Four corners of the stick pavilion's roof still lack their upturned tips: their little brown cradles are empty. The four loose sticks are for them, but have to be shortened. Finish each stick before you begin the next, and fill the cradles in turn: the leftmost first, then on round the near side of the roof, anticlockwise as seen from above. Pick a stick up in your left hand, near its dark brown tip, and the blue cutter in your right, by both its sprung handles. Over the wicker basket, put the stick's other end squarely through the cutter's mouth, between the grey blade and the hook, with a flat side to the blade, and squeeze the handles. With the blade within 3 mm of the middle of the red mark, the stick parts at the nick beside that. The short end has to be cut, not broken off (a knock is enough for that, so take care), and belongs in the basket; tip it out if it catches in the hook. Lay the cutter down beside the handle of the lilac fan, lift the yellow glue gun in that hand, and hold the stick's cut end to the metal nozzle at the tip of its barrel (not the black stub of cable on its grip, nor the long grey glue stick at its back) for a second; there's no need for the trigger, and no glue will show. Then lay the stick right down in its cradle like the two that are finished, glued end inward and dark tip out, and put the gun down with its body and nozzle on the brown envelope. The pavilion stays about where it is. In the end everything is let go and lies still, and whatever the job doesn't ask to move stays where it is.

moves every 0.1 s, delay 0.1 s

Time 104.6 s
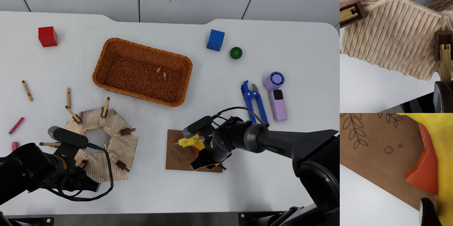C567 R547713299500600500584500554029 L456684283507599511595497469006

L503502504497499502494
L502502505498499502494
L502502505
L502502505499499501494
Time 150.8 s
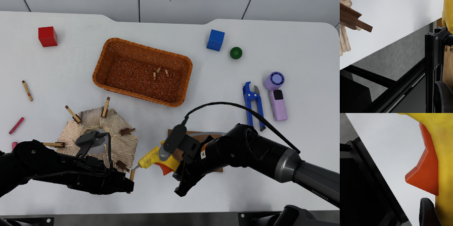C567 R521684285463593498550522584029 L490668277577563492562422494006

L502497500
L501498500
L501498501
L501498501
L501498501
L501498501
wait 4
R503502502 L500499498
R506503504 L499498496
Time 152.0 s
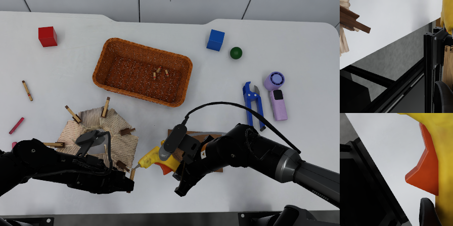C567 R521683285463593498550522584029 L490668277578563492562422494006

R513508509500502498490 L499496494497498502495
R519513512499503496490 L499495493494495504495
R527522515498507492490 L498495496490491508494
R532529516497509489490 L497498500487489512494
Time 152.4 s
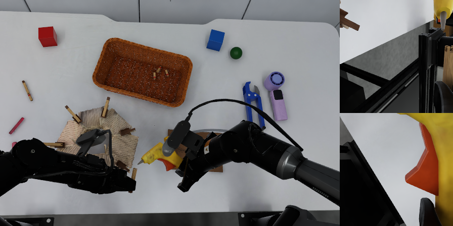C567 R524685288464593498553521582029 L491664276577563492563422500006

R525523512498507491490 L496501502491491510494
R525525512499510490490 L496503505491490510494
R528529514499512488490 L497504506491489512494
R525526512499511490490 L497505505492490510494
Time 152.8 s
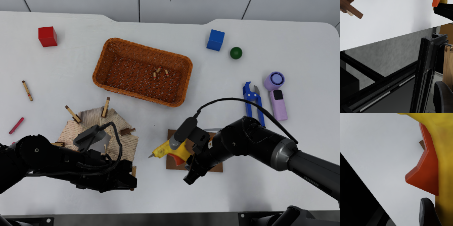C567 R532692292475597499562517577029 L492662278572568492569429515006

R528527512499511489490 L497508506491489512494
R530529512498512488490 L497510507490488513494
R526526510498511489490 L497510506491489511494
R527528509499511489490 L497511506491487512494
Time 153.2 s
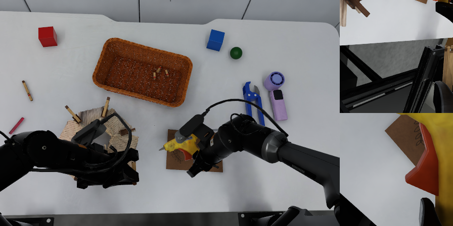C567 R539700296487599500572510569029 L492662281567574494572438531006

R529532509499511488490 L497513506491486514494
R523525506499509491490 L496512505493489511494
R519523504499507493490 L496513506493487512494
R516523503499505495490 L497514507493486513494
